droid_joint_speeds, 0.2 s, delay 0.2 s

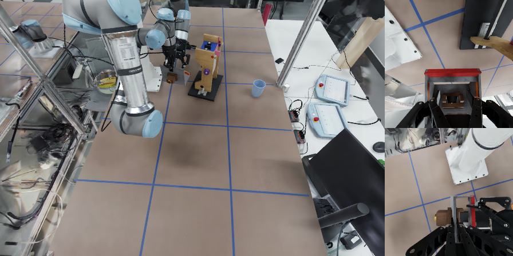R joints 21 -69 142 -118 105 -91, 241 -207 266, 0 4 -100, 27 96 4, 7. L joints -19 -137 -96 -122 -115 -163, 262 -152 218, -13 -63 -77, 96 -27 6, 71. Camera 414 -1141 1008, -3 58 -82, 100 6 0

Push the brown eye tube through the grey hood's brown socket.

[0.00, 0.00, 0.00, 0.00, 0.00, 0.00, 1.00, 0.00, 0.00, 0.00, 0.00, 0.00, 0.00, 0.19]
